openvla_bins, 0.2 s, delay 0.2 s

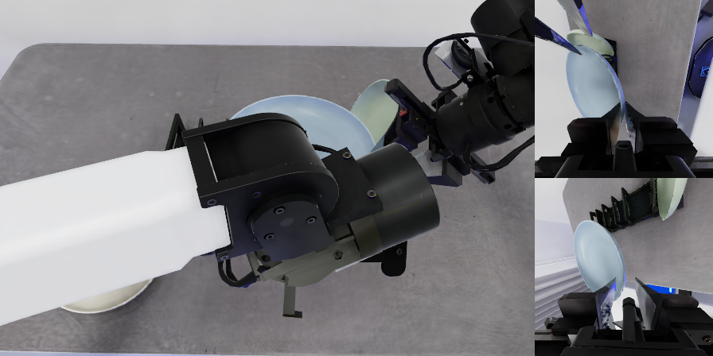R 135 -15 470, -59 36 72, 77 54 35, 31. L 27 42 446, 4 1 100, -6 100 -1, 6. Camera 622, 0 -61 -79

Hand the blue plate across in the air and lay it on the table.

125 129 130 128 128 128 89 130 128 128 127 129 128 0
